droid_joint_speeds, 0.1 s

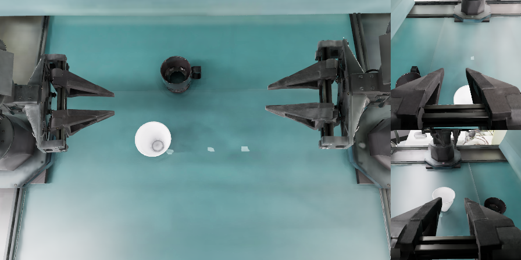R joints -3 -36 51 0 0 -1, 20 -110 289, 7 96 -26, 100 -6 3, 26. L joints 5 -46 64 1 -2 0, 27 158 247, 10 -95 -28, -100 -10 -1, 26. Camera -139 4 690, 26 1 -97, 0 -100 -1

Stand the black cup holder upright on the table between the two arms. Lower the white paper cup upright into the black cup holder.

[-0.15, 0.49, -0.43, 0.07, 0.38, -0.04, 0.63, 0.10, 0.22, -0.14, 0.09, 0.29, -0.03, 0.62]
